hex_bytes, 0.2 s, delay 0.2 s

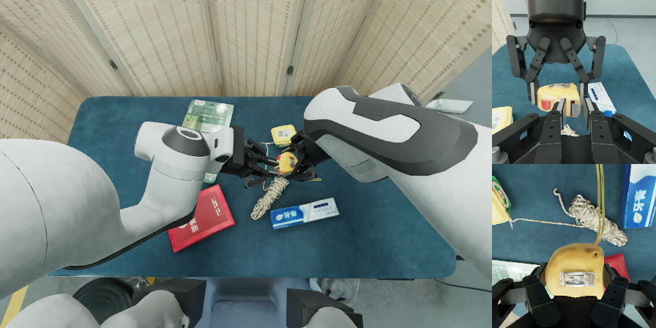R 115 585 245, -51 86 0, -1 0 -100, 64. L 65 554 218, 86 50 0, 0 0 -100, 23. Camera 766, -1 92 38, 100 1 0

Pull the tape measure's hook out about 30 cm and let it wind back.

800800800800800800B8B8028017AA800800800FFF
